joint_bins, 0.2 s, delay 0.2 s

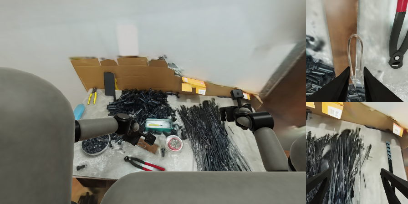R joints 19 28 14 -128 11 56 -6, 519 -345 165, 74 -13 -66, 1 -98 20, 89. L joints -34 44 -72 -98 -33 26 -57, 408 144 43, -2 0 -100, -92 40 2, 24. Torso joints 720. Base. Camera 67 62 700, 69 -1 -72, 0 -100 2

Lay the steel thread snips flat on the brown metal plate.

128 128 128 128 128 128 128 254 133 123 130 138 125 124 130 0 128 128 128 128
